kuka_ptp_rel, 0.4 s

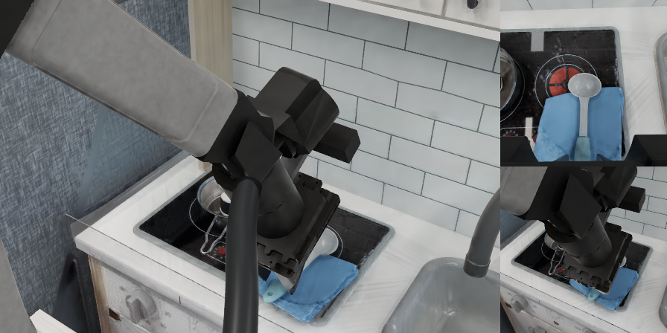R joints -11 89 44 -14 -5 -8, 311 -51 28, 51 -1 -86, -3 -100 0, 32. Camera -105 -299 513, 68 46 -57, 56 -83 0

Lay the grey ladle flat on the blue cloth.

PTP_REL {A1 -0.11, A2 -10.01, A3 0.82, A4 -2.52, A5 -0.07, A6 -0.07}
GRIP(72.2)
